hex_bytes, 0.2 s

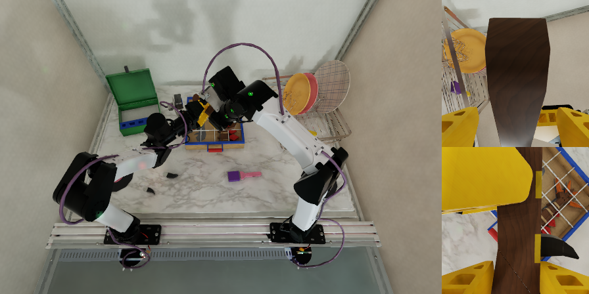R 7 572 453, -29 85 44, 64 -17 75, 34. L -43 573 490, 79 -13 60, 2 -97 -25, 59. Camera 854, 2 86 51, 100 -2 0

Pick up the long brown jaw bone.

800800800800800800FFF8088008008078057ED5A3
